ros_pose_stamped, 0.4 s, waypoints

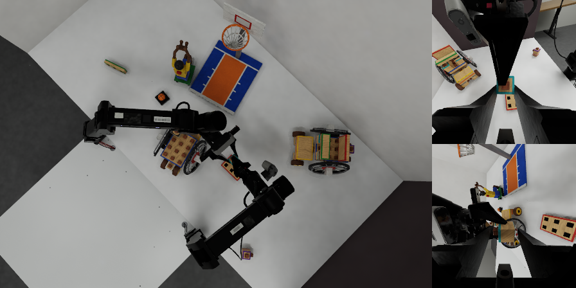R 329 -198 212, 14 86 -48, 7 -50 -87, 57. L 330 -177 204, 0 -86 -51, -99 8 -14, 31. Camera 244 -179 1233, 8 7 -99, 71 -70 0
right_pose: {position: {x: 0.3295, y: -0.1984, z: 0.2124}, orientation: {x: -0.861, y: 0.005, z: -0.076, w: 0.502}}
right_gripper: {position: 0.0568}
left_pose: {position: {x: 0.3296, y: -0.1767, z: 0.2044}, orientation: {x: 0.564, y: -0.660, z: 0.379, w: 0.321}}
left_gripper: {position: 0.0307}

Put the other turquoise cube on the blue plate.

right_pose: {position: {x: 0.3240, y: -0.2267, z: 0.2304}, orientation: {x: -0.862, y: 0.001, z: -0.075, w: 0.502}}
right_gripper: {position: 0.0571}
left_pose: {position: {x: 0.3296, y: -0.1626, z: 0.2194}, orientation: {x: 0.587, y: -0.652, z: 0.367, w: 0.310}}
left_gripper: {position: 0.0000}
